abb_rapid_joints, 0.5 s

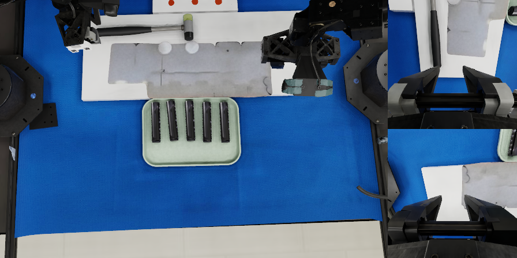R joints -8 -13 40 5 65 -96, 19 -214 117, -8 -1 -100, 7 100 -2, 42. L joints 32 -17 45 -12 50 39, 120 217 116, -2 -25 -97, -100 -1 2, 42. Camera -268 10 925, 19 -1 -98, -4 -100 0
T_ROB_R: MoveAbsJ [-7.5,-13.3,39.6,5.1,64.8,-96.1], vmax, fine, tool0;
T_ROB_R: g_MoveTo 41.8;
T_ROB_L: MoveAbsJ [32.1,-16.9,45.0,-11.9,50.4,38.6], vmax, fine, tool0;
T_ROB_L: g_MoveTo 41.5;

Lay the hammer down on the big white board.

T_ROB_R: MoveAbsJ [-8.0,-13.2,39.9,5.1,64.6,-96.0], vmax, fine, tool0;
T_ROB_R: g_MoveTo 41.9;
T_ROB_L: MoveAbsJ [32.0,-16.7,44.6,-11.4,51.0,38.2], vmax, fine, tool0;
T_ROB_L: g_MoveTo 41.7;
